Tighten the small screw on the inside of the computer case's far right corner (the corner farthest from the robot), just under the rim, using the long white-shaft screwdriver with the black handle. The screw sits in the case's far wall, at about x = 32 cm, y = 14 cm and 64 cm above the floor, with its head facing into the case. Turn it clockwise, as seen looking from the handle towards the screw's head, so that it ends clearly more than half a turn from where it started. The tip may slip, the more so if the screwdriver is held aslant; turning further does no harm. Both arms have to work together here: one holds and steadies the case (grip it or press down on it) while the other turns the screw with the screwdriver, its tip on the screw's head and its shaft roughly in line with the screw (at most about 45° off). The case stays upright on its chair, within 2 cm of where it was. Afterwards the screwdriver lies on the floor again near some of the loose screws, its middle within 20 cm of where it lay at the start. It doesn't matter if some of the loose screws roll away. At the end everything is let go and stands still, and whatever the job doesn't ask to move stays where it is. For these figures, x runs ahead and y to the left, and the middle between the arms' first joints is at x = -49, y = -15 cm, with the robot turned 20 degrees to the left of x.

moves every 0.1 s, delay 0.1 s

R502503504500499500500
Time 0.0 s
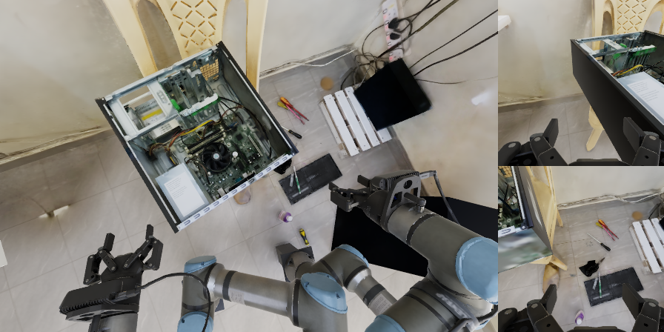C579 R580627258490586550597499523087 L439629228484553583598498521088

R504507509499498499500
R510516521498494498500
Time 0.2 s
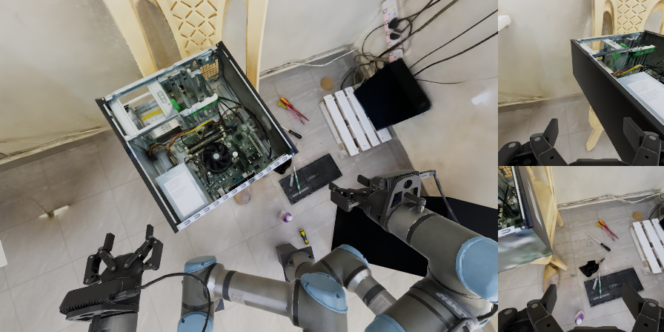C579 R580627259489586550597499523087 L439629228484553583598498521088

R513522529497492498500
R520531542496488497495
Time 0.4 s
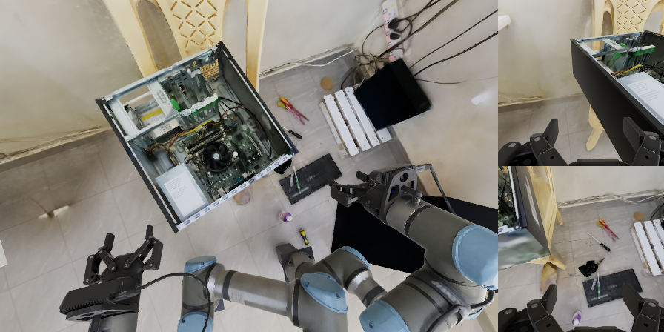C579 R582630263489587548596498527087 L439629228484553583598498521088

R523537549495487497495
R527541556494485496492
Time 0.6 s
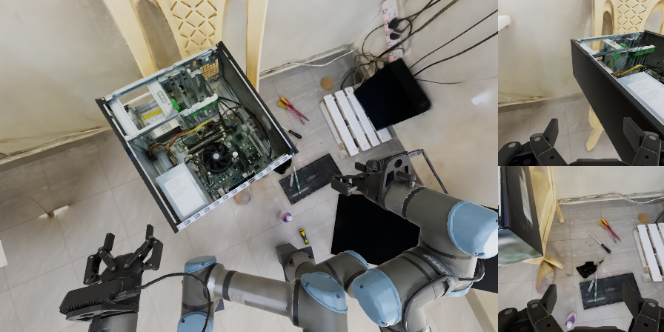C579 R586636270487589545594497534085 L439629228484553583598498521088

R527541558494485496500
R527542558494484496494
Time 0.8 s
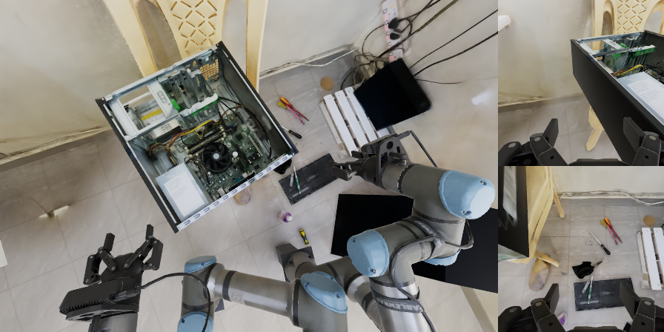C579 R590643280485590540590496543081 L439629228484553583598498521088

R527542558494484496500
R527542558495484497494
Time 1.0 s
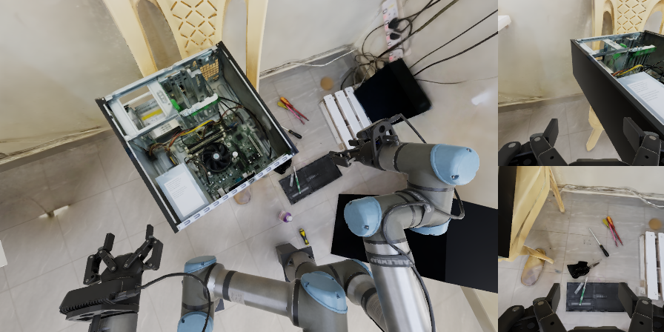C579 R595651291484592535585496552078 L439629228484553583598498521088

R527542559495484496500
R526545555495485496494
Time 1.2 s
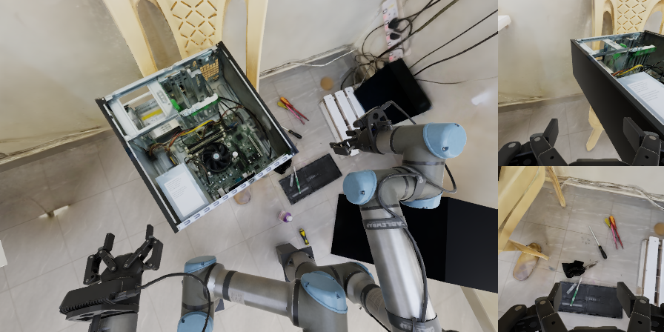C579 R600659301482594530580496560075 L439629228484553583598498521088

R524547551495486496500
R521554543495488497495
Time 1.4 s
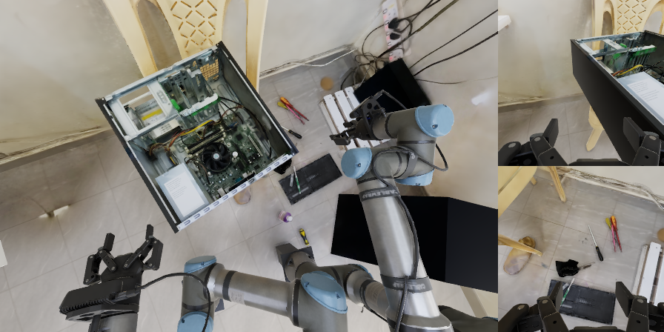C579 R604667311482595525573496568072 L439629228484553583598498521088

R518559538496490498500
R514565530497492498500
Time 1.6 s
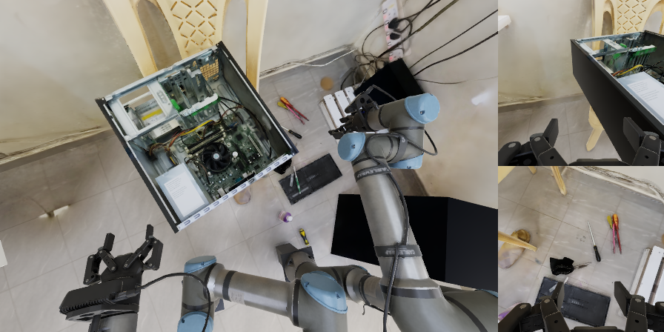C579 R608677319482596521568497573069 L439629228484553583598498521088

R512569525498493499500
R511572522498494499500
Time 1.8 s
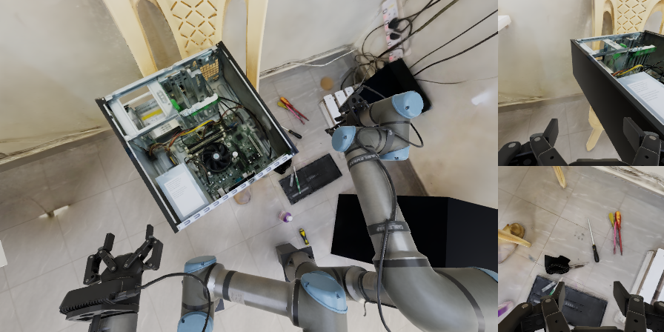C579 R610688324482597518564497577068 L439629228484553583598498521088

R511574520498495499500
R510574520498495498493
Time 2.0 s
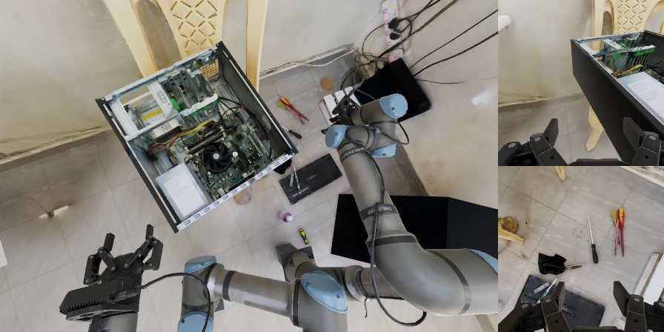C579 R612702328482597516561498579068 L439629228484553583598498521088

R510572521498495498493
R511573521498494498491
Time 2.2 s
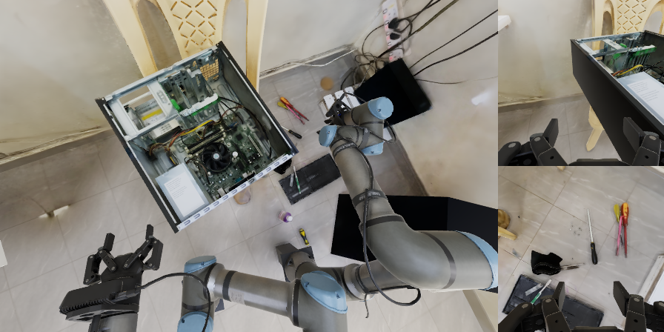C579 R614715332483597515559498581065 L439629228484553583598498521088

R511572521498494499500
R510573520498494499500
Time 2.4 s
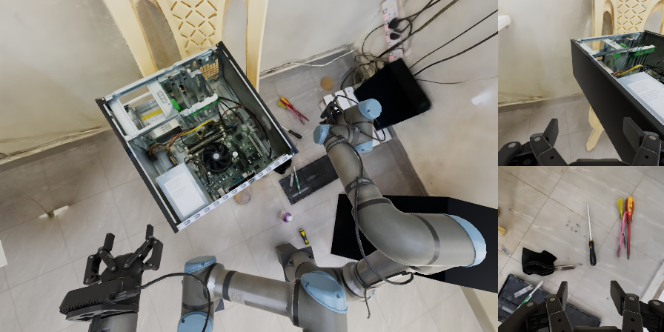C579 R616728335483598513556499583060 L439629228484553583598498521088

R509573520498495499500
R507571518498496498500
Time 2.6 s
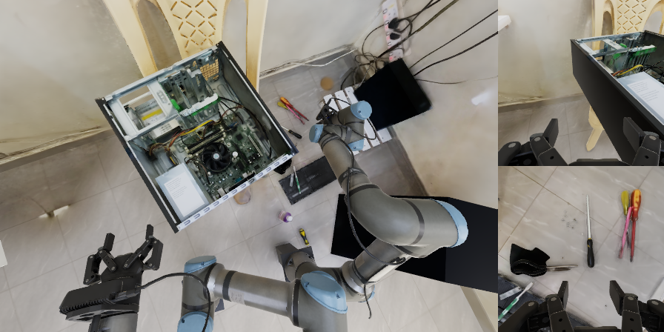C579 R617741339483598511552500585059 L439629228484553583598498521088

R505569516499497499500
R500563512499498499500
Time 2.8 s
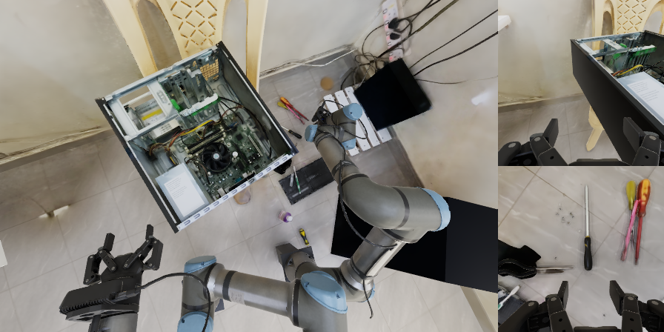C579 R618754342484598509550500586059 L439629228484553583598498521088

R496561510
R495550506
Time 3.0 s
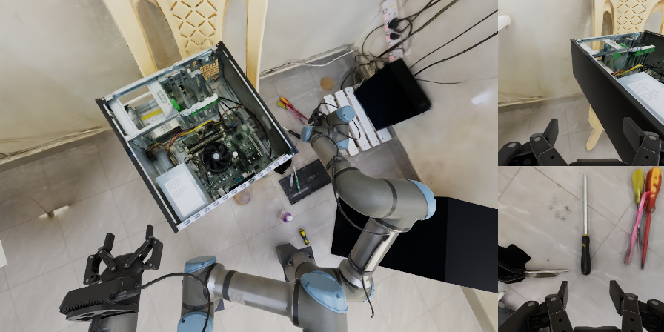C579 R618765344484598509549500587059 L439629228484553583598498521088

R494542505
R496527503
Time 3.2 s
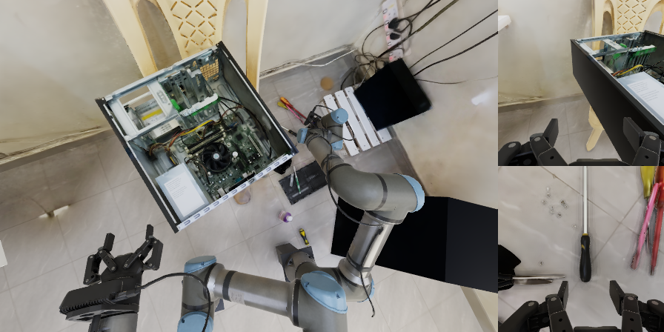C579 R617774345485598508549500587059 L439629228484553583598498521088

R497519503
R499509501
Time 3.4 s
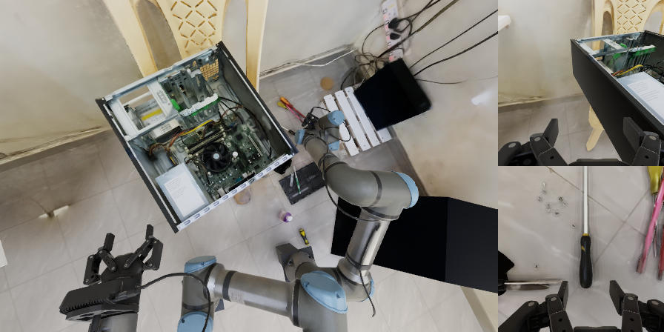C579 R617779346485598508549500587059 L439629228484553583598498521088

R499504501
hold
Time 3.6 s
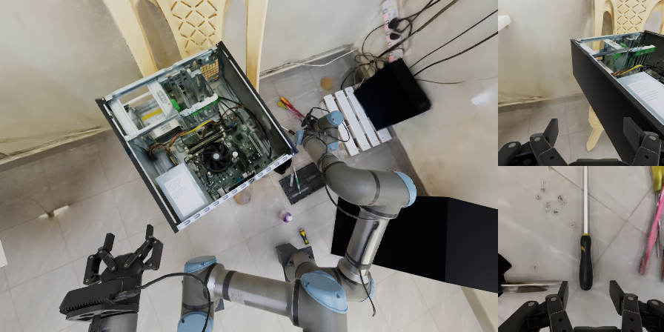C579 R617780346485598508549500587059 L439629228484553583598498521088

hold
R499505501500499500492
R498509501500500500492
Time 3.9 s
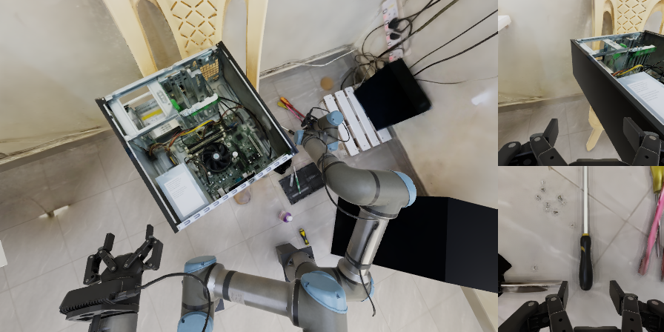C579 R617781346485598508549500587059 L439629228484553583598498521088

R496518501500500500483
R495524500500501500490
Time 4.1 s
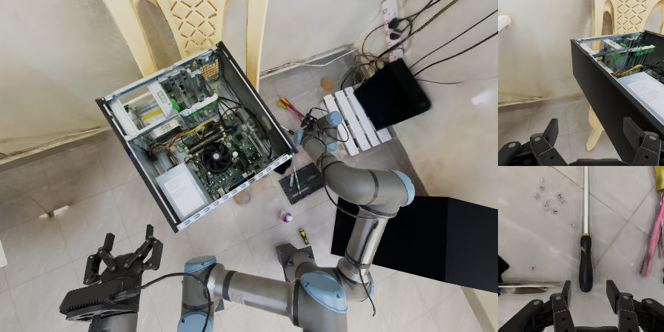C579 R616783346485598508549500587051 L439629228484553583598498521088

R495527501500501500487
R496524501
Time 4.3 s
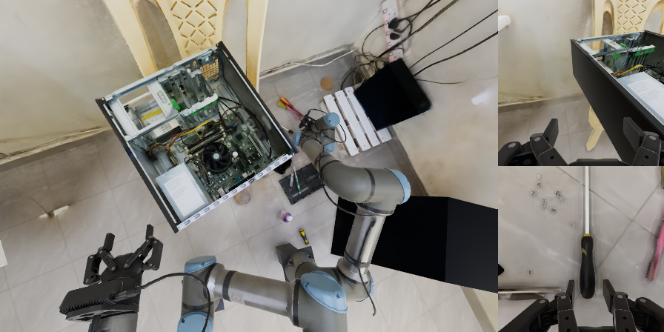C579 R615787346485598508549500587042 L439629228484553583598498521088

R497516501
R499510501
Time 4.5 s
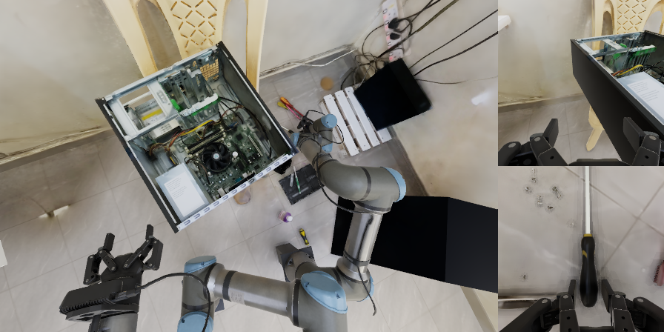C579 R615791346485598508550500587038 L439629228484553583598498521088

R500504501500500500462
R500502501500500500462
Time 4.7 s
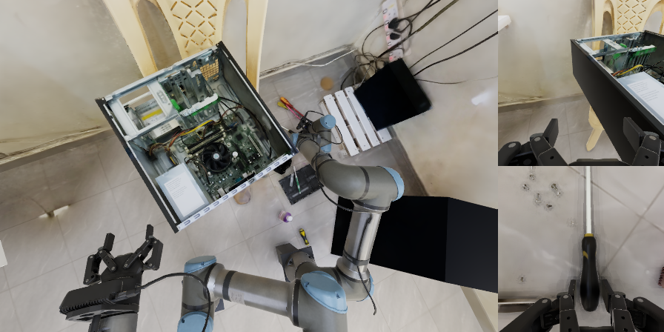C579 R614793346485598508550500587037 L439629228484553583598498521088

R500501500500500500463
R500500500500500500473
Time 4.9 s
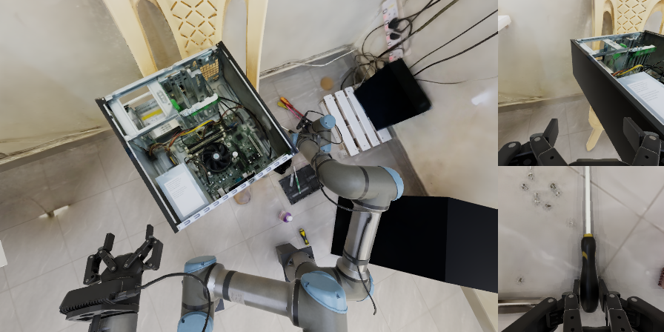C579 R614793346485598508550500587027 L439629228484553583598498521088

R500500500500500500473
R500500500500500500473
R500496500 L500493500
R500493500 L500485500500502499500
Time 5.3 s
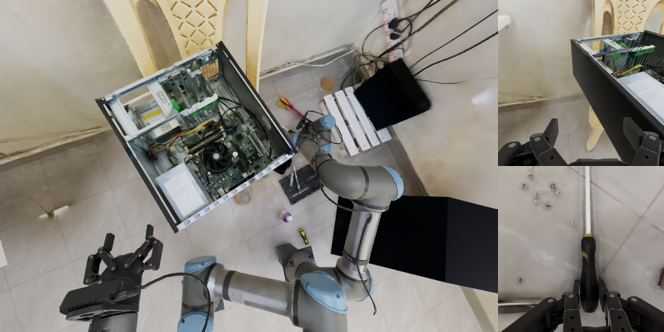C579 R614793346485598508550500587027 L439628228484553583598498521088

R500477499500501501490 L500466500500504498483
R500464500 L500453500500506497483
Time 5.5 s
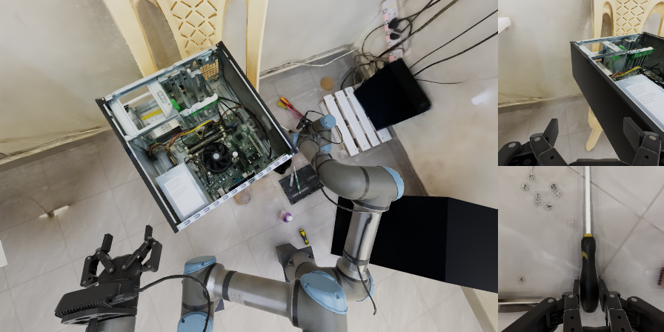C579 R614792346485598508550501587027 L439625228485553583598497519087

R499444500501502504490 L504441502500507496469
R499434499502503506490 L508439504499507495485
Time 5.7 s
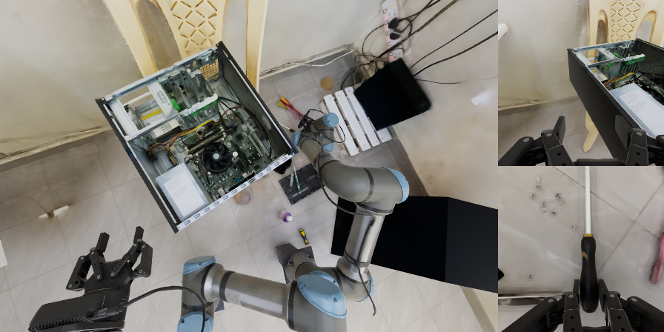C579 R614785346484598508551501586027 L439616228489554584599496515070

R496423494503505509490 L522449512499508495478
R494422490503505509490 L533463517499508495491
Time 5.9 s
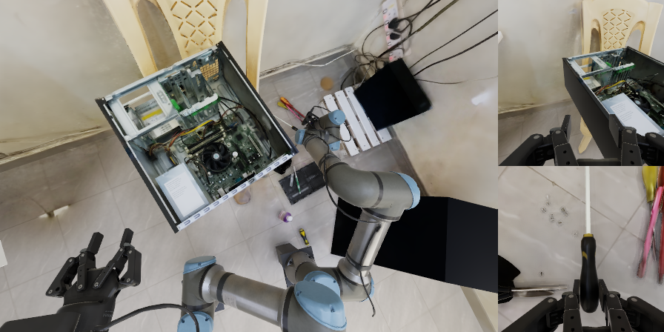C579 R614773346480597510552502585027 L441605230495554584599493511056

R491421485502505510490 L551481526500509495488
R489422482502505511490 L559488530500509495495
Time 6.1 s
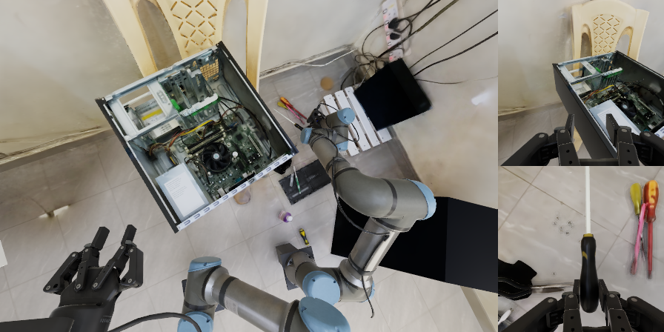C579 R612759344474596512555504584027 L448599233501555584599490506047

R487421479502506511490 L566495534500509495491
R486422477503506511490 L566496533499508495495
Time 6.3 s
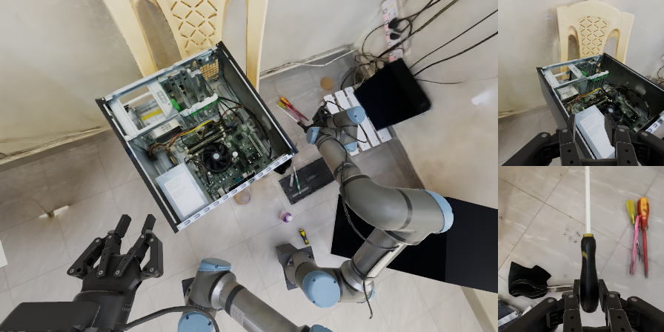C579 R610745340468594514557507582027 L459597239507554584599487500043

R486422477503506511490 L566497533499508495492
R487422477503505511490 L566497534499509495500
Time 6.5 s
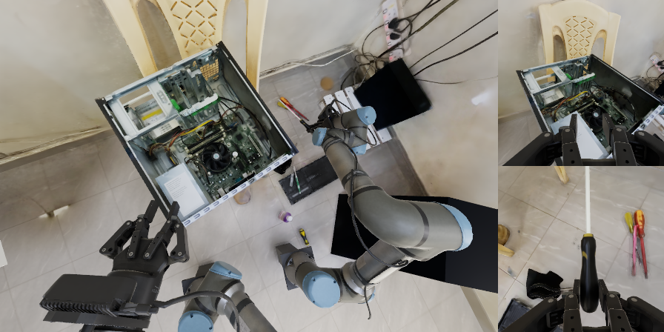C579 R607731336462591517559510580027 L471596245513554583599484495038

R487422478502505511490 L566497534499509495492
R487422478503505511490 L566497534499509495495
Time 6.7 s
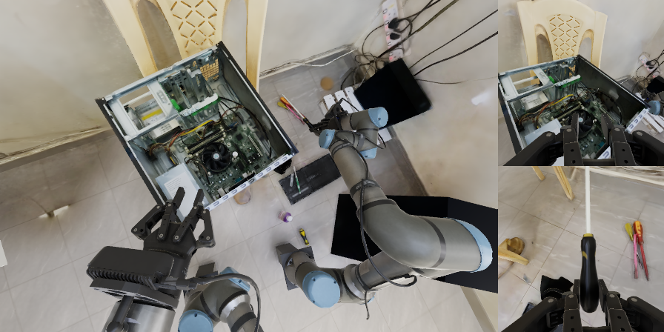C579 R605717332457588520561513578027 L483595251520554582598481489035

R486422477503506511490 L567496534499508495492
R487422477503506511490 L566496534500509495500
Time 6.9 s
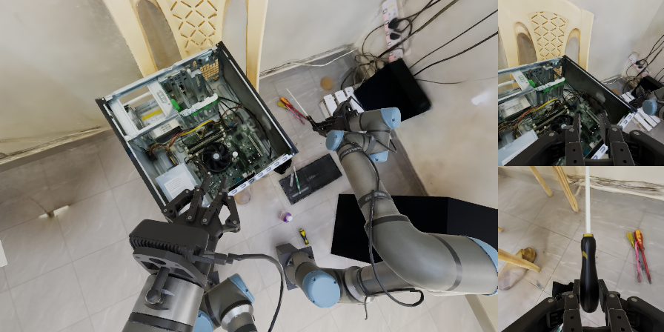C579 R602704328451585522563516576027 L495595257526554580596478484030

R485423475502506511490 L566495534500509495492
R484426473502506512490 L566495534500509495495
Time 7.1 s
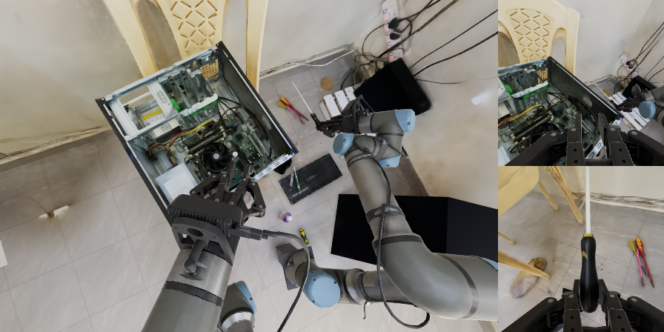C579 R600690324447581526564519574027 L507594263532553579594475479026

R480429467503506512490 L566495534499508495491
R479433464503506513490 L567496534499508495495
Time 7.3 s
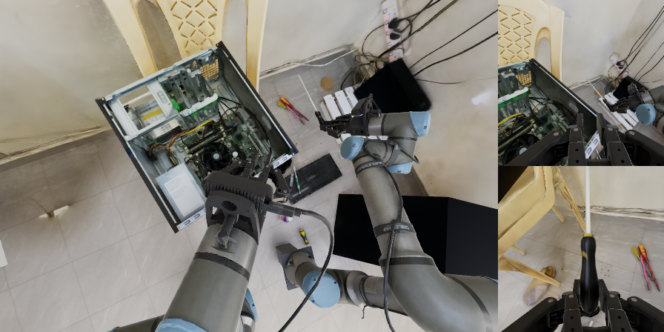C579 R596677319442576529565523572027 L519593269538552576592472473022

R476436459503506513490 L566496534499508495492
R475437458503507514490 L567496534499509495500
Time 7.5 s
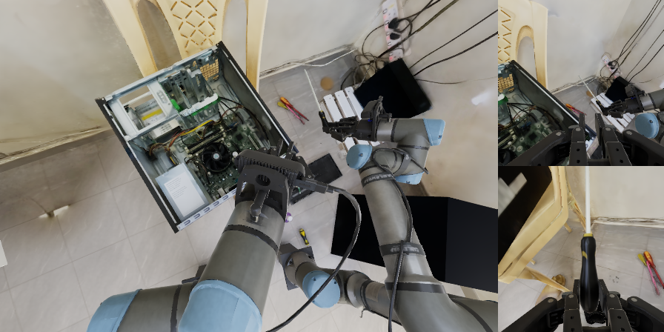C579 R592665313437571532566527570027 L531592275543551574590469469017

R473437456503507514490 L566496534500509495492
R473438456504507514490 L566496534500509495495
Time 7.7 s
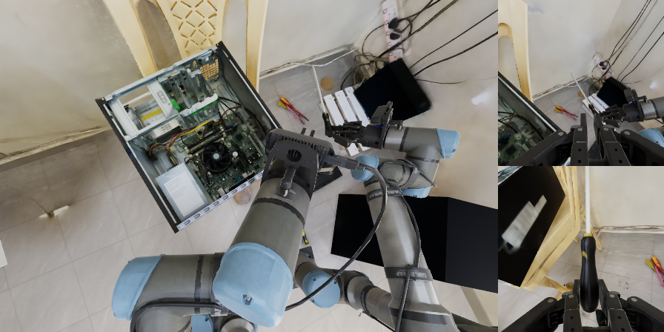C579 R588654305433565536567531568027 L543591281549550571587466464013

R472438456504506513490 L567496533500509495492
R473438456503507513490 L567496533499509495500
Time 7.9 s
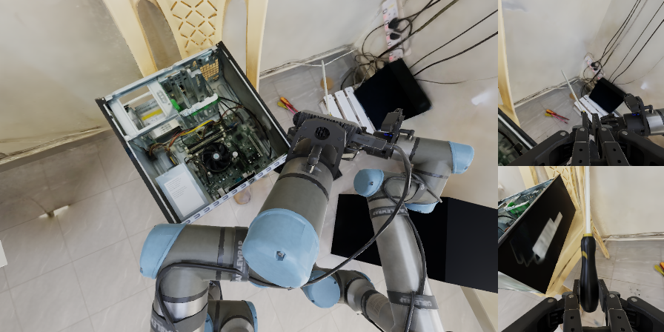C579 R583643297429558541567536565027 L555590287554548569584463459009

R475443460503506512490 L561496531499508496493
R478449463502506512490 L555497528499507496500
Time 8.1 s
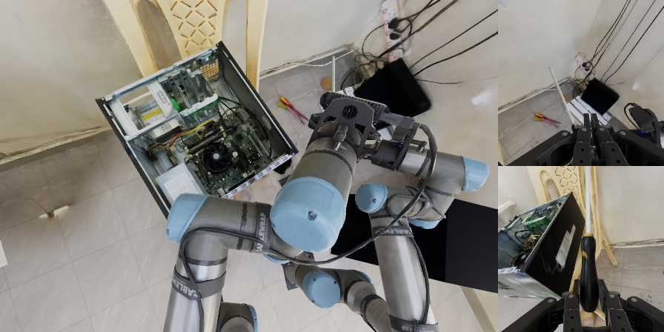C579 R578632290427551545566540563027 L567589293560547565580461455005

R483463473502504508490 L539499520499505497495
R488474480501502506490 L528500514499503498500
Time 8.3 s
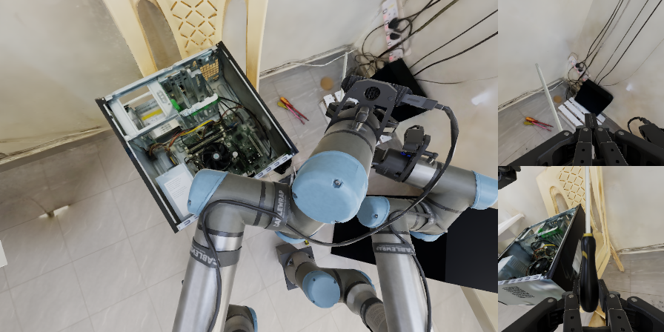C579 R575623284425545548566544562027 L576589298563546562577459452002

R495489491 L512499506
R498495496 L506500503
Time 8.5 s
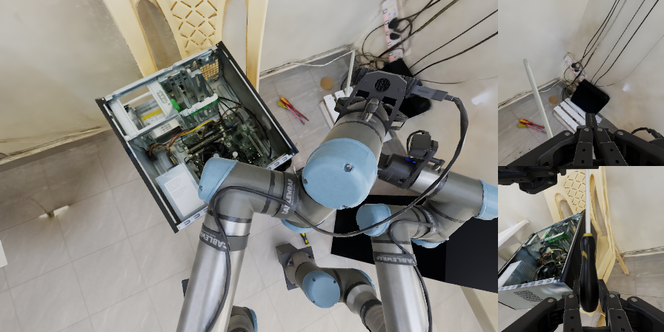C579 R573619281424543549565545561027 L580588300565546561576458451001

hold
hold
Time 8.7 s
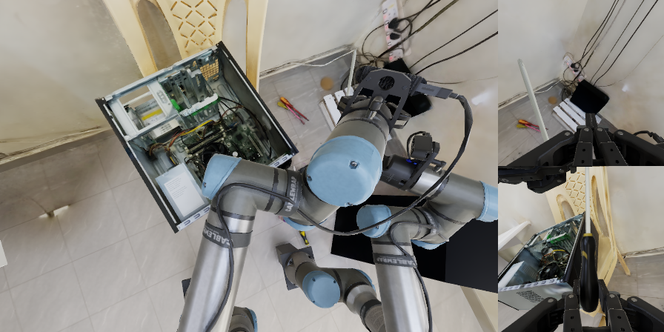C579 R572619280424542549565546561027 L581588301565546561576458451001

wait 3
R499497500 L495501504
R498495500 L490501508
R494489502 L475501516
R492486503 L464501522
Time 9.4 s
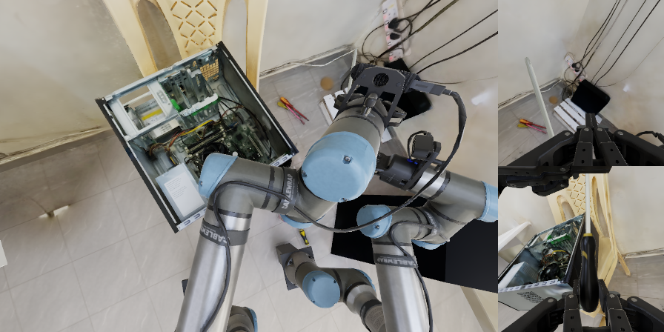C579 R572617280424542549565545561027 L579589302565546561576458451001

R488480505 L447508527
R486478505 L440514528
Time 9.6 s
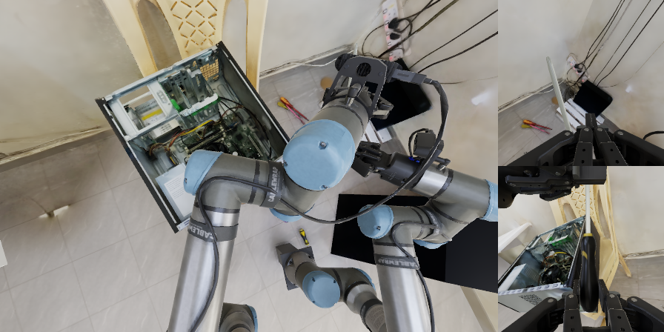C579 R570615281424542549565545561028 L572589307565546561576458451001

R484474506 L436525521
R484474506 L439529513
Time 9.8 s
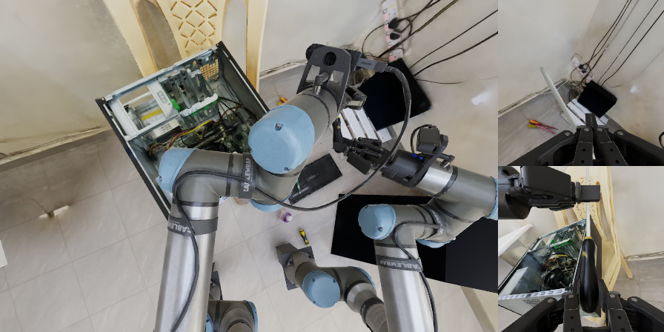C579 R568611282424542549565545561028 L560593312565546561576457451001

R485474506 L447535500
R485475506 L454534492
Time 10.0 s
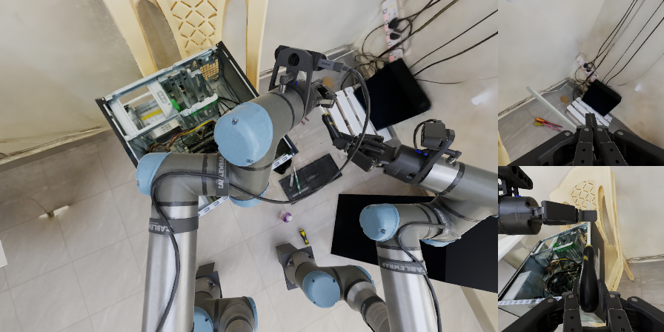C579 R565606283424542549565545561028 L549599314565546561576457451001

R487479506 L468530485
R488482505 L476526483
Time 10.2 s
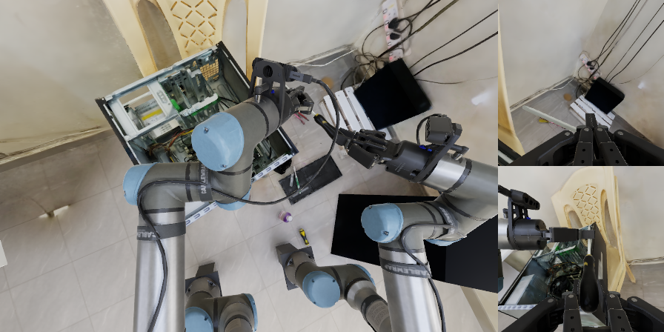C579 R562601284424542549565545561028 L542605312565546561576457451001

R492489503 L487516486
R494492502 L492510489
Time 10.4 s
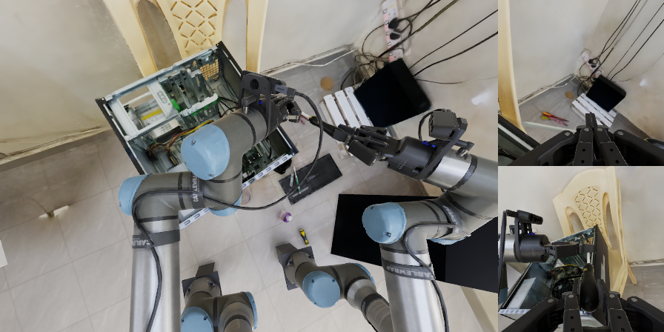C579 R560598285424542549565545561028 L538610309565546561576457451001

R498497501 L497502495
R499498501 L499500497
